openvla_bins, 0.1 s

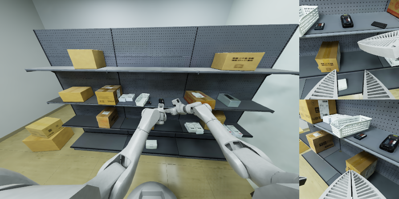R 159 117 870, -53 17 83, 78 -29 56, 0. L 107 164 804, 17 21 96, 98 11 -19, 56. Base. Camera 592, 0 -89 -46

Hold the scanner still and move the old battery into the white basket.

128 128 128 128 128 128 0 128 128 128 128 128 128 121 131 126 129
